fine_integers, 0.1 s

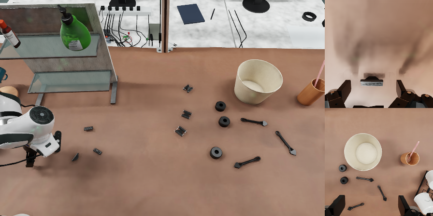R 569 -534 487, 8 0 -100, -3 -100 0, 89. L 298 576 19, -11 52 -85, -98 -20 0, 80. Camera 14 2 887, 53 0 -85, 2 -100 1
56865,-53368,48728,31353,-514,1259,8940,29831,57644,1940,-21135,17265,6022,8047

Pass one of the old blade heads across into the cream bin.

56865,-53367,48729,31353,-514,1259,8940,30044,57853,1756,-21166,17231,5975,8003
